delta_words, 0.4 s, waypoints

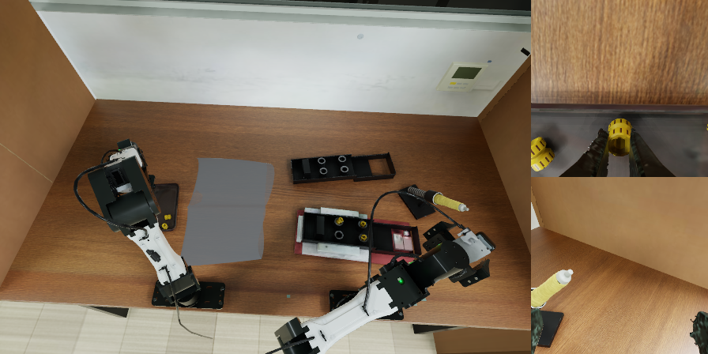R 495 679 233, 87 21 45, 46 0 -89, 93. L -385 894 447, -16 99 -5, -4 5 100, 15. Camera 925, 1 85 52, 100 -2 0

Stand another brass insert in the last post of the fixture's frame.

R right 0 tipaway 0 open 1 L right 31 up 41 near 2 tipaway 2 cw 9 close 15
